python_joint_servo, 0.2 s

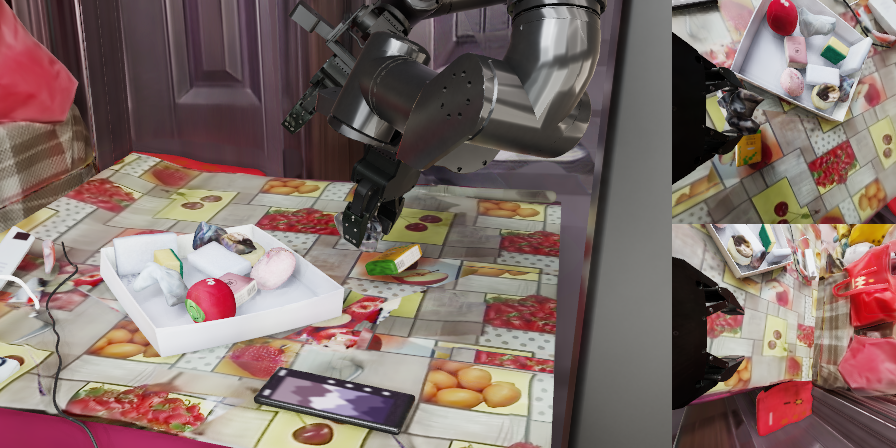R joints 10 -55 22 -118 -67 34 -33, 416 -271 164, 67 9 -74, 14 -99 0, 66. L joints 5 28 -46 -119 79 60 68, 210 37 92, 27 -13 -95, -42 -91 1, 59. Camera -21 1116 510, 23 -91 -35, -97 -25 1
right.servo_j([0.172, -0.957, 0.389, -2.059, -1.174, 0.591, -0.567])
right.gripper.move(0.066)
left.servo_j([0.091, 0.494, -0.798, -2.075, 1.370, 1.053, 1.186])
left.gripper.move(0.059)

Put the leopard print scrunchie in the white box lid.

right.gripper.move(0.067)
left.servo_j([0.033, 0.566, -0.684, -2.034, 1.435, 1.067, 1.111])
left.gripper.move(0.019)
